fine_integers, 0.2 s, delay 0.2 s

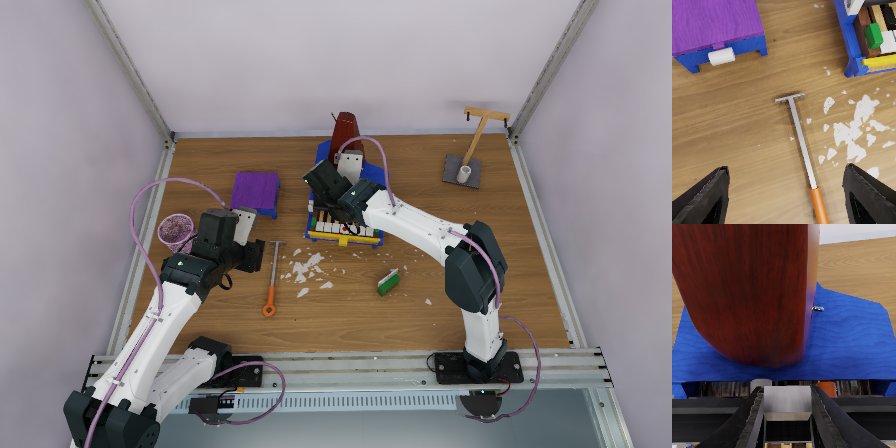R 411 -7 191, 77 -11 -63, -14 -99 0, 22. L 251 226 182, 61 -18 -77, -28 -96 0, 60. Camera -146 26 968, 50 0 -87, -1 -100 -1
41100,-739,19149,27767,-1873,13211,2229,25090,22636,18197,28412,-4120,10156,5996

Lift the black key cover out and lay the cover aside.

40359,-809,19404,27224,-1938,14195,0,25077,22659,18221,28415,-4112,10156,5984
